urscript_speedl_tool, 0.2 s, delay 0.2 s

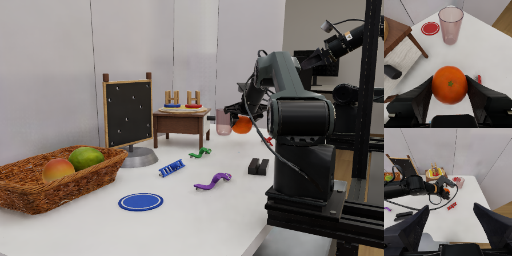R 371 2 1149, -77 49 40, 44 -4 90, 100. L 173 204 1225, -20 76 62, 95 0 30, 63. Camera 282, 0 18 98, 100 0 0

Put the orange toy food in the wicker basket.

speedl(in_tool([0.000, 0.000, 0.000, 0.00, 0.00, 0.00]), a=5) # right
rq_move(0) # right
speedl(in_tool([0.000, -0.001, 0.000, 0.00, 0.00, 0.00]), a=5) # left
rq_move(107) # left
